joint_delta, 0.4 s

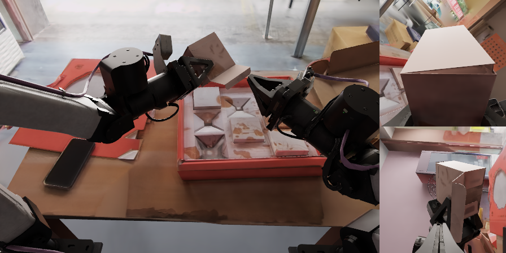R joints 30 53 13 50 -13 90, 260 -118 275, 72 67 17, 15 9 -98, 0. L joints -43 87 41 46 7 -50, 324 -18 259, 65 -76 -1, -48 -42 77, 43. Camera -152 -14 579, 69 4 -73, 3 -100 -3

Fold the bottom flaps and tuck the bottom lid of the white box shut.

R500501499500500500500 L499503501501499497495
